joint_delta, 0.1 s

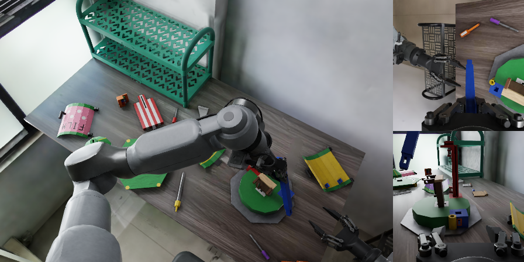R joints -41 50 -8 58 36 20 -60, 519 -114 65, 31 92 -26, 95 -32 0, 70. L joints 17 -51 14 -108 30 -37 75, 472 34 254, 18 -52 -83, -2 85 -53, 16. Camera 62 53 1073, 43 28 -86, 54 -84 0

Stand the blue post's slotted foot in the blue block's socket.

R500500500500500500500501 L458470573512584498505484
